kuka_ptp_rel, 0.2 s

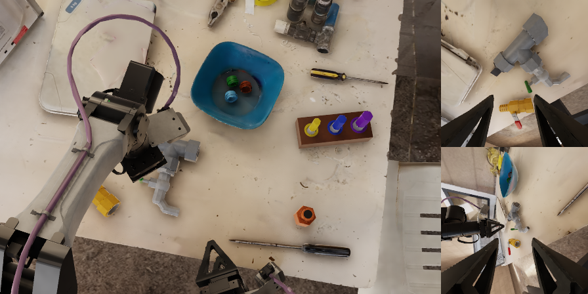R joints 82 69 23 2 50 118, 163 22 132, 82 36 -45, -35 -31 -89, 52. L joints -8 102 73 -60 -3 41, 323 197 98, 3 5 -100, -75 -66 -6, 60. Camera 142 12 990, 23 4 -97, 17 -99 0

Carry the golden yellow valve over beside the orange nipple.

R: GRIP(52.2)
L: PTP_REL {A1 -0.32, A2 -2.45, A3 -2.06, A4 0.17, A5 -0.56, A6 -7.72}
L: GRIP(60.6)
